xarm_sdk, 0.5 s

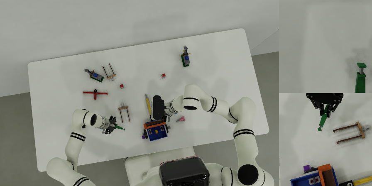R 296 -23 162, -2 32 -95, 96 -26 -11, 26. L 300 206 58, -14 -23 -96, 85 -53 0, 13. Camera 222 81 1385, 16 -3 -99, -25 -97 -1
right.set_servo_cartesian([295.6, -23.1, 161.7, -173.3, -17.7, 72.9])
right.set_gripper_position(373)
left.set_servo_cartesian([300.1, 205.5, 57.6, 179.8, 15.6, 57.6])
left.set_gripper_position(192)

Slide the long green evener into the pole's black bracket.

right.set_gripper_position(384)
left.set_servo_cartesian([305.9, 150.6, 81.0, 180.8, 22.2, 64.7])
left.set_gripper_position(0)
